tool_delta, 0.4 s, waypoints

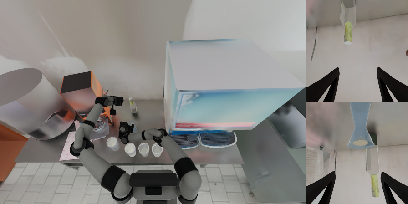R -235 966 545, 23 62 75, -95 -1 30, 73. L -300 763 654, 13 73 67, -98 0 19, 61. Camera 1143, -2 77 64, 100 3 0

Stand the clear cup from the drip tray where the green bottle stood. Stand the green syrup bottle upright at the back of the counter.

done
